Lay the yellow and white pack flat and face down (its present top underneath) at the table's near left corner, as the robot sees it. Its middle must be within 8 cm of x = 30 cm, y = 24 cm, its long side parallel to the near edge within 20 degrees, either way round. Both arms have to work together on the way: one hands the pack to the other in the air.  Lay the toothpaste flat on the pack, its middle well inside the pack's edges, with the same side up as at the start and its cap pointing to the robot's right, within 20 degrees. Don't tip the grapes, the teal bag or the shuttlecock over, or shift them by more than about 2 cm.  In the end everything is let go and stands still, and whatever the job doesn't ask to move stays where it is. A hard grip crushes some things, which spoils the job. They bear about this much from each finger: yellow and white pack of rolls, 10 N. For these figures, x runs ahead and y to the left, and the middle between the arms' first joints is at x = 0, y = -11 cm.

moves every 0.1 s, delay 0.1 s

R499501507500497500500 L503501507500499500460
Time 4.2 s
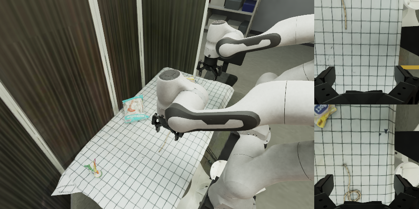C545 R577674481502600497584496446085e675586421 L511673372502600500586498449085e611586313

R499502514500494500500 L505502515500498500460
R497503525500491500500 L509503528500497500460
R496504531500489500500 L510504534500496500460
R496503529500490500500 L509503531500497500462
R497504529500489500500 L509503530500497500471
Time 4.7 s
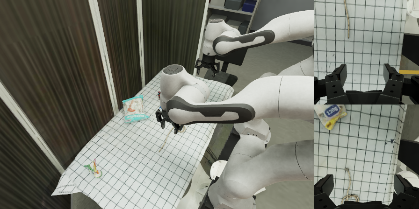C545 R576676492502600497592497460085e670583426 L515675385502600500588498453044e608585315

R496503530500488501500 L510503532500496500481
R496504533500488501500 L512503536500496500490
R496504533500488500500 L512503536500496500500
R495504531501488500500 L510503534500496500500
R495504532501488500500 L511504534500496500500
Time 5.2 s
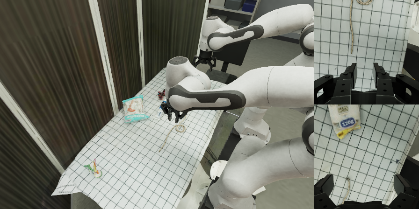C545 R574677508502600498598498482085e661580434 L521676401501600500591499459024e603582320

R496504532500488500500 L511504535500496500500
R496504532500488500500 L511503535500496500500
R495504532500488500500 L511503535500496500500
R495504531500487500500 L511504535500496499500
R496504532500487500500 L511504535500496499500
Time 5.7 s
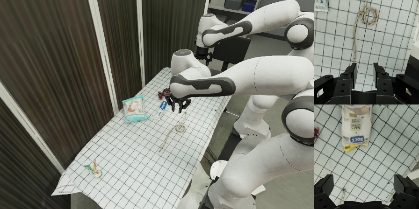C545 R573680525502600499600498507085e650579443 L527678421502600500594499466024e595580329

R495504532500488501500 L511503535500496500500
R495504532500488501500 L512503535500496500500
R495504531500488501500 L511504534500496500500
R495504531499488500500 L509504534500496500500
R495504532499488500500 L510504535499496501500
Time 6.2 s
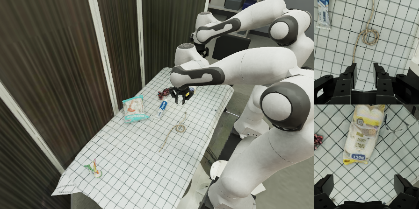C545 R571682542501600500595499530085e639580451 L533680439502600501596499473024e587579338

R495504532500488500500 L512503535499496501500
R496504531500488501500 L511503535500496500500
R496504531500488501500 L510503534500496500500
R496504533500488501500 L510504534499496500500
R495504532500488500500 L511503535499496500500
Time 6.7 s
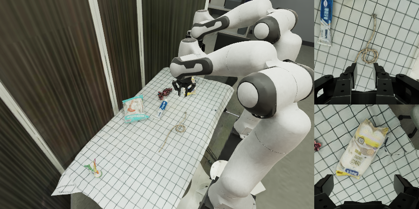C545 R569684558500600501586499551085e629583459 L539682456501600500598499480024e578581348

R497503518499493500500 L506502521
R498502515499494500500 L503502516500498500500
R497501516500493500500 L505501516500497501500
R497502520500493500500 L508502522
R498503516499494500500 L506503519499498500500
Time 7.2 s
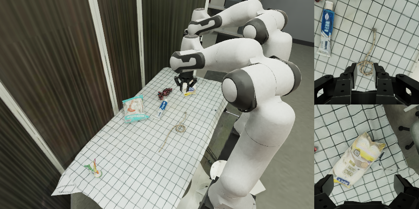C545 R568685566501600501580499560085e623586464 L542683466501600501599499484024e572582354

R498502511499496501500 L502502512
R499500508500497500500 L501500508
R498501507500497500500 L504500507
R498502506 L503501507500499500500
R499501507499498500500 L502501508
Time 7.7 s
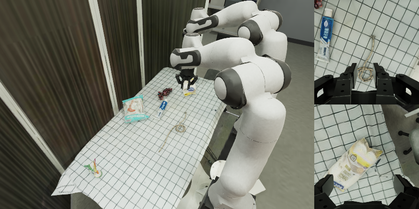C545 R567686570500600501576499565085e620589468 L543683470501600500599499486024e568584358

R499501507499497500500 L502501508500499500500
R498501507500497500500 L503501508
R499501505 L502501506
R499501503 L500501503
hold
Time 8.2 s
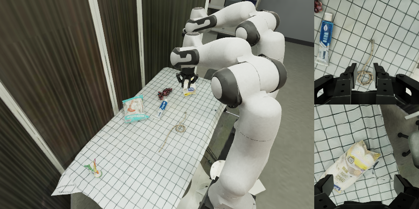C545 R567686573500600500574500567085e618590469 L544684473501600500599499486024e567585360

hold
hold
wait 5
R500503500498498501500 L503502506500498500500
R500506500496497503500 L506505512
R499512502493496505500 L511509523500497500500
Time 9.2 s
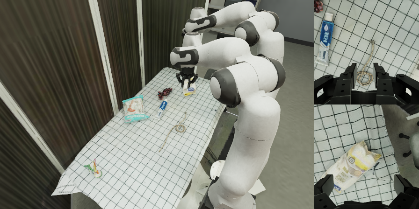C545 R566687573498600497572503569085e618591471 L545685475501600500599499488024e565587363

R499514503491494506500 L513512530500496500500
R498512503492495505500 L510509526
R498511503493495505500 L509509524499497501500
R497511501492494506500 L509508526500496501500
R498513502491494505500 L512510528500496500500
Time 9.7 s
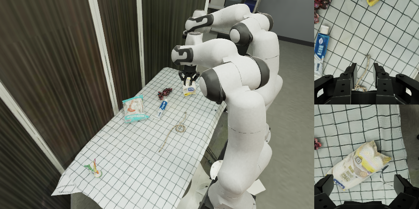C545 R566695574489597480563523575085e615597480 L552691490501600500600499496024e561595375

R499514504491494505500 L512512529500496500500
R497513502491493506500 L510510529499496501500
R497511502492494506500 L512508528500497501500
R499512504491495505500 L513511528499497500500
R498513503491494506500 L510512528500496500500
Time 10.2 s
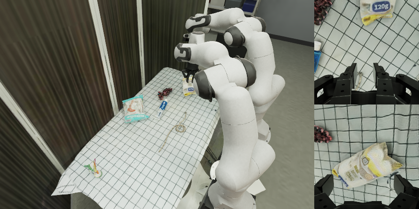C545 R565701574483592465552539576085e614605490 L557696503500600500600500502024e560605386

R498513503492494505500 L509511527500497500500
R499514503492494506500 L510517523500497501490
R497514502490493506500 L508522520500497501490
R498513503491495505500 L506521517500498500493
R499518504493495504500 L506524515
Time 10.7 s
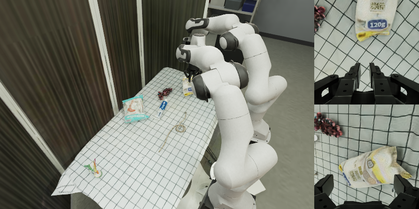C545 R565710575478582447538557573085e615619501 L562707515500600500600500507014e561616397

R498521502493494505500 L504526513500499500500
R498522502492495504500 L505528512
R500525504493496504500 L505526512500499500500
R499520503496496503500 L503517509
R498516501497497502500 L502513507501499501500
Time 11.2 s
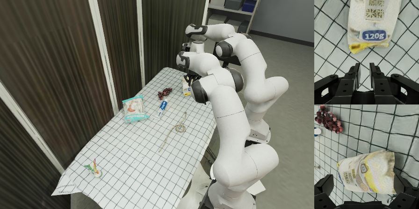C545 R564721576477573436527568568085e616637510 L564719520501600499600499509015e563627403

R498514500497498501500 L502512505
R500512501497498501500 L502511505
R500508502 L501507504
R499506501 L501505504
R499505500499499500500 L502504503500499500500
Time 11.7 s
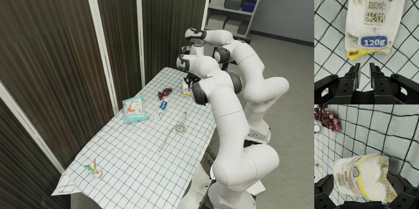C545 R564727576477570433523571566085e617649514 L564724521500600500599500510015e564631405

R500507500 L502505504
R500509501498499500500 L502506503
R500507501 L502505503
R499503500499499500500e501513502 L501503502
L500500502
